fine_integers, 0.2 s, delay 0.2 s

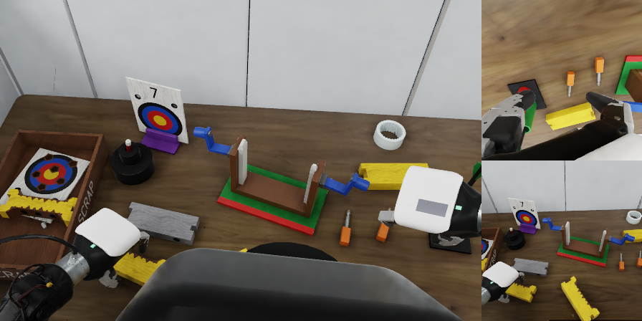R 357 -247 176, 22 -8 -97, 36 93 0, 61, tips -5 99 187, -5 179 181, -14 122 115, -33 124 111, -52 128 109. L 349 246 24, 6 -12 -99, 85 -51 11, 61, tips 10 101 184, 8 180 179, 17 123 114, 36 124 110, 55 128 108. Camera -3 21 815, 61 2 -79, 4 -100 0
35695,-24676,17591,5320,28601,-587,6124,-539,9880,18695,-464,17906,18133,-1414,12208,11472,-3332,12412,11130,-5214,12765,10898,34945,24636,2406,26237,14727,-56,6052,959,10072,18450,781,18001,17884,1714,12345,11424,3555,12387,11010,5493,12768,10777

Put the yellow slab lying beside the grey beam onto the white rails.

35708,-24666,17587,5313,28602,-593,6772,-539,9888,18694,-465,17855,18128,-1410,12211,11453,-3329,12413,11120,-5214,12765,10898,34941,24603,2288,26277,14660,-53,2458,966,10859,18312,777,17329,17801,1712,12345,11419,3555,12388,11010,5493,12768,10777
